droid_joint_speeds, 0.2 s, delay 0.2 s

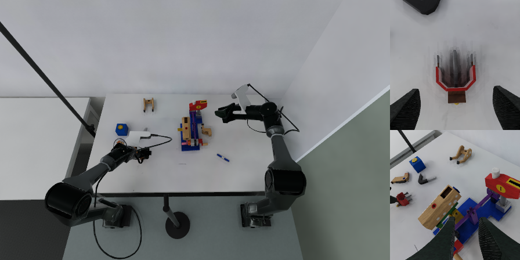R joints -3 92 -75 58 62 -68, 376 -151 272, 39 75 -54, 76 -59 -27, 26. L joints -20 78 -35 8 29 -25, 266 223 75, 37 0 -93, -2 -100 0, 73. Camera -120 -36 980, 50 -1 -87, 0 -100 1

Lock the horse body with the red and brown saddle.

[0.00, 0.00, 0.00, 0.00, 0.00, 0.00, 0.72, 0.01, 0.23, 0.04, 0.10, -0.26, -0.11, 0.22]
